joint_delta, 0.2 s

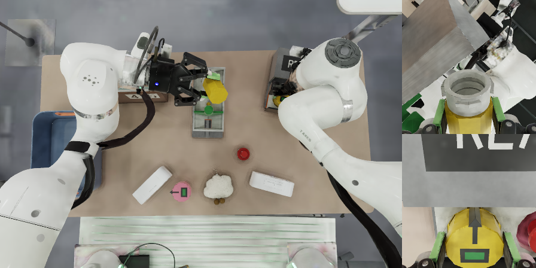R joints 2 25 12 -99 -5 122 28, 642 -280 53, -1 0 -100, -21 -98 0, 60. L joints -24 29 10 -87 -84 102 -20, 627 -30 254, -12 -96 -25, 68 -26 68, 47. Camera 457 -1 845, 8 1 -100, -2 -100 -1

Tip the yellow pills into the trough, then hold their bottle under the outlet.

R500504499496499508500460 L500500500500500500500461
